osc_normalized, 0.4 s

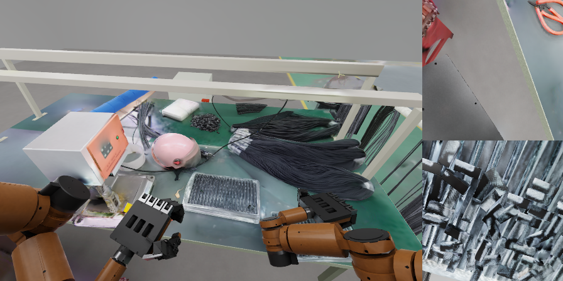R 496 -484 26, -4 -13 -99, 35 92 -14, 41, tips -95 -76 146, -99 -118 150, -75 -136 148, -37 -90 42, -19 -109 35. L 397 115 159, 17 -37 -92, 98 17 11, 41, tips -94 77 146, -98 118 149, -73 135 148, -37 90 43, -18 109 35. Base. Head 0 39. Camera 95 -1 787, 78 0 -63, 0 -100 0

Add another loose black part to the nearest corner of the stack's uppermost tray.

[-0.006, -0.001, -0.033, 0.000, 0.000, 0.000, 0.46, 0.000, 0.000, 0.000, 0.000, 0.000, 0.000, 0.000, 0.000, 0.000, 0.000, 0.000, 0.000, 0.000, 0.000, 0.000, 0.000, 0.000, 0.000, 0.000, 0.000, 0.000, 0.47, 0.000, 0.000, 0.000, 0.000, 0.000, 0.000, 0.000, 0.000, 0.000, 0.000, 0.000, 0.000, 0.000, 0.000, 0.000, 0.000, 0.000, 0.000, 0.000, 0.000]
